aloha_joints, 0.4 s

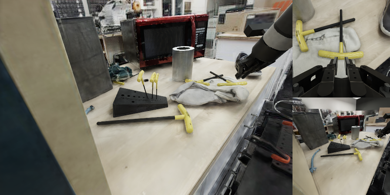R joints -183 -99 144 -164 -107 28, 415 35 80, 45 -33 -83, -59 -81 0, 16. Camera 295 643 293, 65 -59 -49, -70 -71 -7
[-3.202, -1.731, 2.515, -2.863, -1.875, 0.488, 0.19]

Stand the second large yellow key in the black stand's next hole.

[-3.218, -1.710, 2.504, -2.873, -1.865, 0.475, 0.36]
